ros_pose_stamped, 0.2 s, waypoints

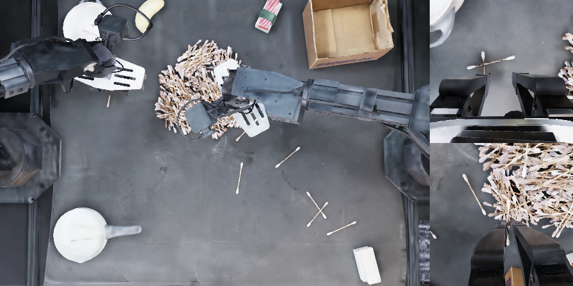R 113 -49 62, 0 -4 -100, 89 46 -2, 1. L 157 232 35, -1 0 -100, -18 -98 0, 27. Camera -9 7 858, 5 1 -100, 0 -100 -1
right_pose: {position: {x: 0.1133, y: -0.0488, z: 0.0617}, orientation: {x: 0.521, y: 0.853, z: -0.017, w: 0.010}}
right_gripper: {position: 0.0006}
left_pose: {position: {x: 0.1569, y: 0.2321, z: 0.0349}, orientation: {x: 0.996, y: -0.092, z: -0.003, w: 0.001}}
left_gripper: {position: 0.0274}

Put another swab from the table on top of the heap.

right_pose: {position: {x: 0.1139, y: -0.0392, z: 0.0534}, orientation: {x: 0.525, y: 0.851, z: -0.004, w: 0.007}}
right_gripper: {position: 0.0000}
left_pose: {position: {x: 0.1578, y: 0.2358, z: 0.0301}, orientation: {x: 0.996, y: -0.089, z: -0.007, w: -0.002}}
left_gripper: {position: 0.0280}
